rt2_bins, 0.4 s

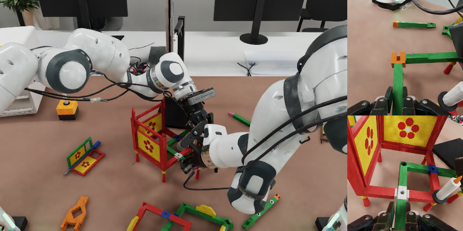R 249 -50 81, 58 43 -69, 72 -66 19, 18. L 368 -139 76, -59 -45 -67, -64 77 5, 16. Camera -502 0 817, 81 -1 -59, 0 -100 1

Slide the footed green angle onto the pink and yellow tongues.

0 128 128 128 128 128 128 255 130 127 128 128 126 129 254
